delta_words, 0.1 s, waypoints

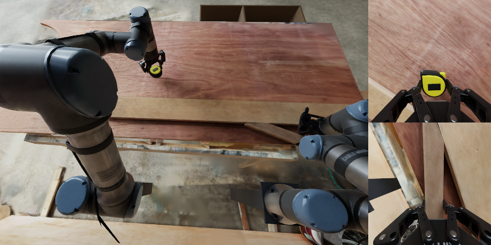R 531 744 201, 0 100 0, 40 0 91, 51. L -180 711 597, 0 100 -1, 81 0 58, 69. Camera 765, -3 93 37, 100 3 0

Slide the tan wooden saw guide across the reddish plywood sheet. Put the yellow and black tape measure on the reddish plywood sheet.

R near 1 tipaway 0 close 41 L up 6 away 1 ccw 1 close 41
